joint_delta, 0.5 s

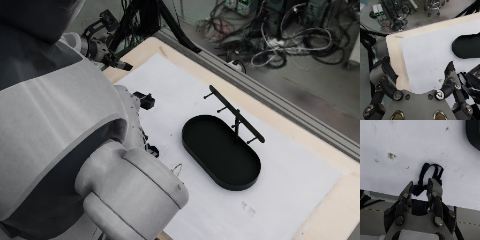R joints -66 -108 37 -60 -84 41 70, 305 133 61, 20 5 -98, 25 -97 0, 35. L joints 91 -84 -109 -100 75 -35 -39, 454 327 198, 78 -25 -57, -28 -96 3, 121. Camera -183 -491 1186, 45 41 -79, 67 -74 0

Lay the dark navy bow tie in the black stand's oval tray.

R510490504573564514414499
